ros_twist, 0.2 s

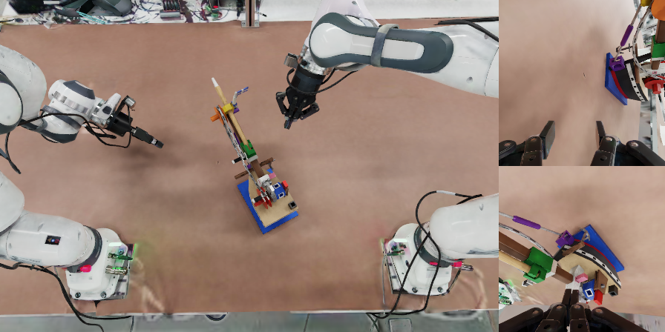R 320 -95 280, -47 29 -83, -19 -96 -23, 1. L 346 337 91, -31 -80 -51, -43 -36 83, 46. Camera -85 18 1042, 34 0 -94, -1 -100 -1

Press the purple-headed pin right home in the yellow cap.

right_twist: {linear: {x: 0.066, y: 0.012, z: -0.007}, angular: {x: 0.04, y: 0.18, z: -0.20}}
right_gripper: {position: 0.000}
left_twist: {linear: {x: 0.033, y: 0.086, z: 0.000}, angular: {x: 0.11, y: -0.16, z: 0.03}}
left_gripper: {position: 0.045}
